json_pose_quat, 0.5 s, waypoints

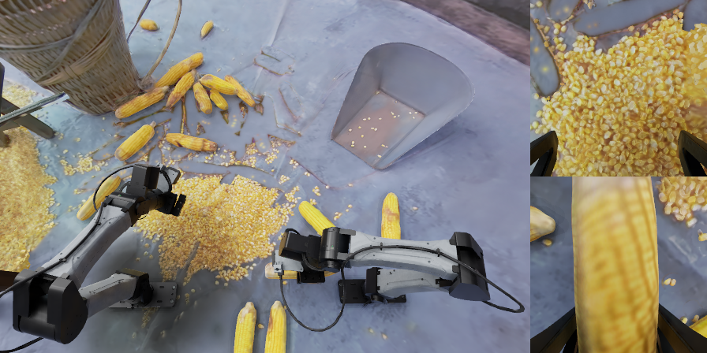R 52 -125 106, 2 16 -99, 100 1 2, 53. L 285 286 107, 52 -9 -85, -36 -93 -11, 97. Camera -114 -7 930, 50 -2 -87, -2 -100 1
{"right": {"position": [0.052, -0.125, 0.106], "rotation": [0.050, -0.700, -0.710, -0.065], "gripper": 0.053}, "left": {"position": [0.285, 0.286, 0.107], "rotation": [0.005, -0.943, 0.191, -0.273], "gripper": 0.097}}

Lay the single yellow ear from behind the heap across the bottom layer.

{"right": {"position": [-0.001, -0.088, 0.116], "rotation": [0.047, -0.730, -0.677, -0.088], "gripper": 0.012}, "left": {"position": [0.361, 0.327, 0.112], "rotation": [-0.011, -0.927, 0.251, -0.279], "gripper": 0.098}}
